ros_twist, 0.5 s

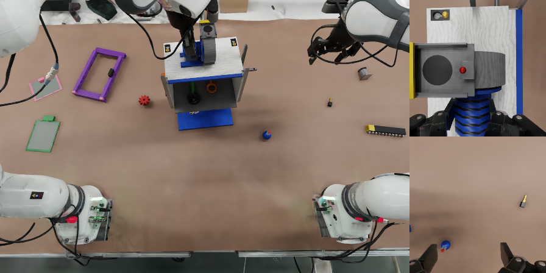R 444 -388 333, 0 0 -100, 1 -100 0, 83. L 444 66 400, 3 -14 -99, -99 -12 -1, 44. Camera -51 23 935, 35 0 -94, 0 -100 -1

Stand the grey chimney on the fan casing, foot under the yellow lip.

right_twist: {linear: {x: 0.000, y: 0.000, z: 0.000}, angular: {x: 0.00, y: 0.00, z: 0.00}}
right_gripper: {position: 0.083}
left_twist: {linear: {x: 0.003, y: 0.008, z: -0.002}, angular: {x: 0.03, y: 0.00, z: 0.00}}
left_gripper: {position: 0.010}
